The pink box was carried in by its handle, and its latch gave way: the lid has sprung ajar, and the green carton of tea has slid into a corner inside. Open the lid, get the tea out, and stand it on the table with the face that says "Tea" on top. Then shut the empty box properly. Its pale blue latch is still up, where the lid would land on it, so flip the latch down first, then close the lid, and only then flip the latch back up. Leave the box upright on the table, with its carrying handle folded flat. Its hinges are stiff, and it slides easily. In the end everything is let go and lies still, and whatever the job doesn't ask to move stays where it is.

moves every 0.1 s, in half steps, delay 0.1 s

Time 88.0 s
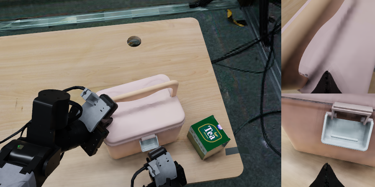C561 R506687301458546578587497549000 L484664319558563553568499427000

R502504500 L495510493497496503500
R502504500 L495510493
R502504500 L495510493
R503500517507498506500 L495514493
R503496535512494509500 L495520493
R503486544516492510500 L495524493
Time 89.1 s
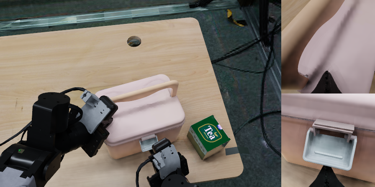C561 R507685307454538580586497550000 L484664319557561555569501427000

R496424489503494505500 L494530489489498504500
R493420492503496507500 L496530489489498504500
R487430505503496505500 L496530489489498504500
R484444517 L496530489489498504500
R484460525 L496530489489498504500
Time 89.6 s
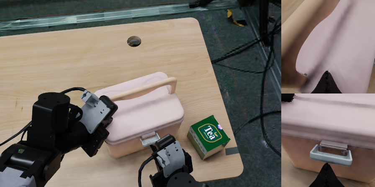C561 R508676306453536580586498551000 L483665320557560555569501427000

R486470530 L494530489489498504500
R486474526 L496528489489498504500
R488480518 L496528489489498504500
R488486508498494500500 L496528489489498504500
R489490506498494500500 L496528489489498504500
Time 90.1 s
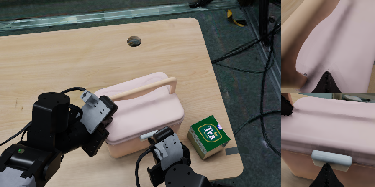C561 R506672309453535581586498551000 L483665320557560555569501427000

R497482487495494497500 L496528489489498504500
R504472470493496496500 L496528489489498504500
R515444468487488493500 L496528489489498504500
R522410472483484494500 L496528489489498504500
R521392507477478493500 L496528489489498504500
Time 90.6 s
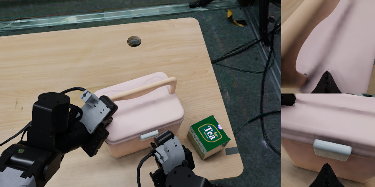C561 R508671306453541578584495554000 L483665320557561555569501428000

R518398532472472486500 L496526489491498504500
R509438565472476480500 L496528489491498504500
R495474571470476475500 L496528489491498504500
R479504569470478475500 L496528489491500504500
R475516568472480476500 L496528489489500504500
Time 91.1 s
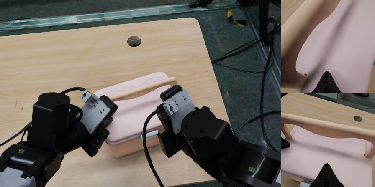C561 R511650318450548572582500557000 L484665320557560556569501428000

R478512557477482483500 L496528489489500504500
R480502547482486488500 L496528489489500504500
R479500543484486490500 L497528487489500504500
R478502546482488488500 L496528489489500504500
R479510551480490488500 L496528489489500504500
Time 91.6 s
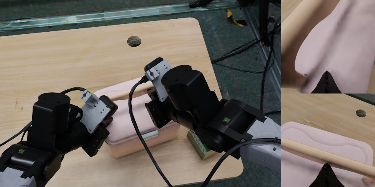C561 R506654333453563563579498561000 L484665320557560556569501428000

R483518552480492488500 L496528489489500504500
R487532544482492488500 L497528487489500504500
R490542539482492490500 L496528489489500504500
R495546525485492493500 L496526489491500504500
R496544518489494496500 L496528489489500504500
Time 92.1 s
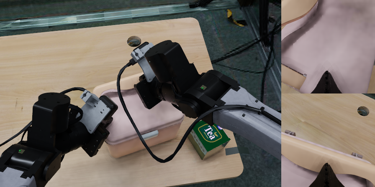C561 R502658343457570557579498562000 L484665320557560556569501428000

R498538510492494498500 L496528489489500504500
R496532507496494501500 L497528487489500504500
R496536507495494503500 L496528489489500504500
R498544510497494503500 L496528489489500504500
R498536510497494503500 L496526489489500504500
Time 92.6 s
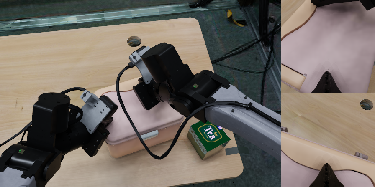C561 R502665345459573555578497562000 L484665320557560556569501428000

R501536504494494501500 L497528487489500504500
R504536501490494498500 L495506487489500504500
R506536499490496498500 L493486484489500504500
R509512498490496498500 L490454481491498504514
R509486498490496498500 L486424479491498504507
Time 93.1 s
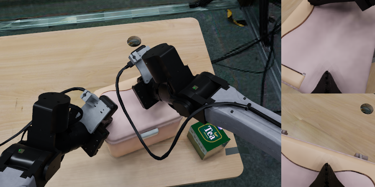C561 R500665346457571556578498562000 L483665320557561555569501428000

R521452486491494496513 L471398465493492505535
R534418475492492498513 L456370456497488505529
R559400453494488501540 L444356447501484506540
R582386430496484501533 L437360440501480506537
R598370414499482504540 L440388446501480506540
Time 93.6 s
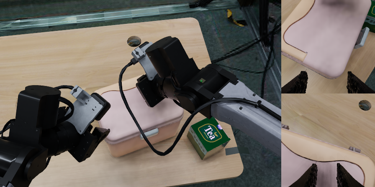C561 R505659344459574553577498564035 L478652311549571550573497432057

R602378405497480503533 L447412452499482506527
R588416412494480501539 L463436472501488504513
R571450423490482498523 L476446489506492501500
R545484444489484496510 L485450501511496498500
R525500458488488498500 L491448506515498495500
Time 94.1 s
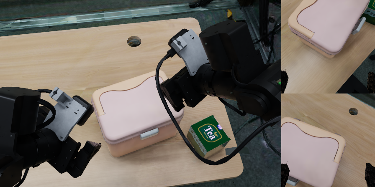C561 R520637333453571553573497568093 L471645303542577548578497438093

R514504470490490498500 L493442513518498494500
R511500476492492500500 L495442515520498494500
R511494478493492503500 L497440514520498494500
R510492480495492503500 L497440514520498494500
R510492482495494503500 L497440516520498494500
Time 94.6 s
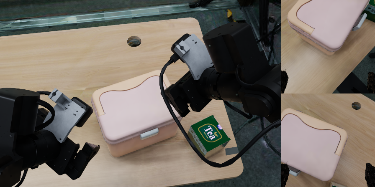C561 R522638330454573550572498570093 L470646302541578547578496438093

R510492482495494503500 L499440516522498494500
R510492484495494503500 L499440516522500494500
R510492484495494503500 L499440516522500494500
R510490484495494503500 L499438516522500494500
R510490484495494503500 L499438516522500494500
R510490484495494503500 L499440516522500494500
R510490484497494503500 L499438516522500494500
R510490484497494503500 L499438516522500494500
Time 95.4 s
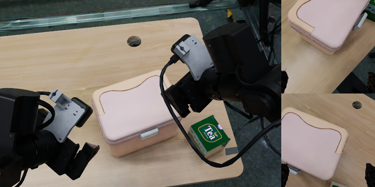C561 R522638330454574549571498570093 L470646302540579547579496438093

R507488485497496503500 L499438516522500494500
R507488485497496503500 L499438516522500494500
R507488485 L499438516522500494500
R507486487 L499446514520500494500
R507486487 L500464508513500495500
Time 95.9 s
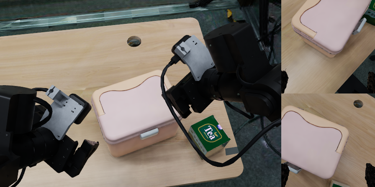C561 R522639330454574548571499571093 L470642303541576550579498439093

R507486487 L503480507509502496500
R506486489 L505486507507502497500
R506486489 L505488507507502497500
R506486489 L505488507507502497500
R506486489 L505488507507502497500
R500500469504500509495 L519496525504506499482
R496516452510502512495 L536506542502510500482
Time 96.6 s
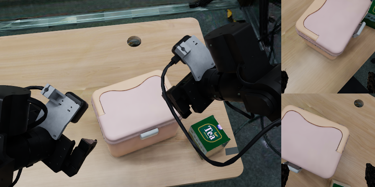C561 R522639329453574548571499571093 L469640303541575552579499439089

R485532434517506518492 L562524573499518504469
R467532434524512523492 L584548596494522507478
R459530442529516529492 L596562608494526509462
R461526453530522531492 L597562611496528511473
R462522467532526533492 L594556608498528510466
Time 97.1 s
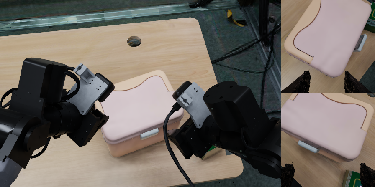C561 R522651312450572549569499572080 L479645315544578545574497433041

R462520478533528536492 L593556603498528510479
R460520494533528538492 L580570578498522508483
R460522504533528538492 L568584553496518507495
R460516514531528539492 L546584522497512505500
R458518516531526537492 L534572515501508504500
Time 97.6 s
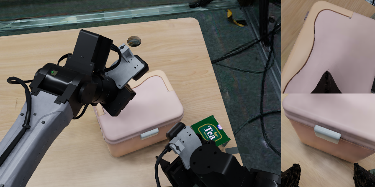C561 R516666301447558563574495567064 L495656333545581536565498424000

R457514528525522534492 L520564510503506503500
R460506536522520531492 L514572503499504504500
R465484548518516528492 L510572500499504504500
R471472549515512526492 L511568498499504504500
R478474544512510521492 L511554498499504504500
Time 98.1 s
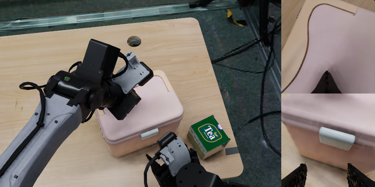C561 R510674304447546571578495562051 L497663334546581537564498423000

R481478543509508516492 L511544498499504504500
R478480538507506514492 L508544491495504505500
R474478537508502512492 L506544489493504505500
R470472537510500512492 L505544487492504507500
R468470536510500512492 L507544487492504507500
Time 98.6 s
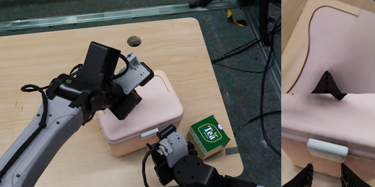C561 R509674310448542575581497558034 L498665336547580539564500423000

R472472527508500512492 L505544487492504507500
R475472521508500512492 L505544487492504507500
R478472516508500510492 L505544487492504507500
R478472516506500509492 L505544487492504507500
R479474514506500509492 L505544487492504507500
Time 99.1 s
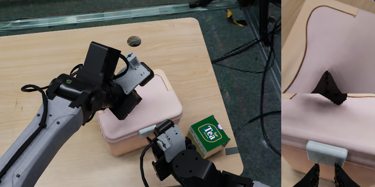C561 R508674312447540575581497558019 L498665336546579539564500423000

R481476514506500509492 L505542487492504507500
R481478512506500509493 L501542484491504506500
R483480513507500508495 L499542484489504506500
R483480513507500508495 L499542484489504506500
R483482513505500507495 L497542483488504508500
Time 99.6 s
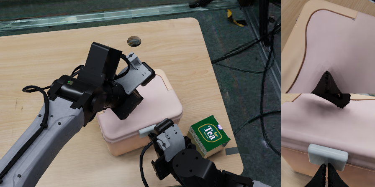C561 R507673313447540575581498559003 L499665336547579540564501423000

R483482513505500507500 L499542484488504508500
R483482513505502507500 L497542483488504508500
R483482513505502507500 L497542483489504506500
R483482513505502507500 L499542484489504506500
R483482513505502507506 L497542483489502506500
R483482513505502507500 L497542483489502506500
R483482513505502507500 L497542483489502506500
R488482510505502507500 L498542481486502507500
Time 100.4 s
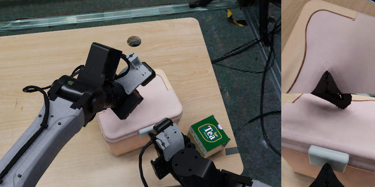C561 R507673313447540575581498559000 L499665337547578541564502423000

R490482508505502507500 L496542479486502507500
R492482507505502507500 L496542479486502507500
R492482507505502507500 L496542479486502507500
R494484507505502507500 L496542479486502507500
R494484507505502507500 L497542477484502507500
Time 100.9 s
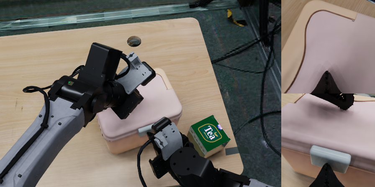C561 R506673313446539575581498559000 L499665337547578541564502423000

R495484505505502507500 L497542477484502507500
R495484505505502507500 L497542477484504507500
R503482486501502504500 L497542477484504507500
R511478470498502502500 L497542477484504507500
R526462452489502496515 L498522481484502507500
R540450437482502490515 L497502483484502507500
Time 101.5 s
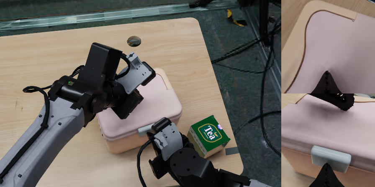C561 R506672312446539575581498559002 L499665337547578541564502423000

R549432441475502482540 L500474492487502505500
R556430448469500475531 L500448498489502506500
R563440454462498467540 L484422501496502501518
R570454447457496460531 L467400499500500498518
R567476445457494460538 L440398485503498497540
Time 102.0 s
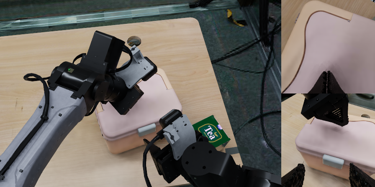C561 R509652306446545571579501561056 L499661336545582535563499422004

R568490449459494463523 L417396476503496495532
R560516458468496469510 L404392469506496493540
R548530467476500477500 L407370464510496490532
R536538473481500482500 L429362467517500487535
R529528480486502489500 L445372468517502487520
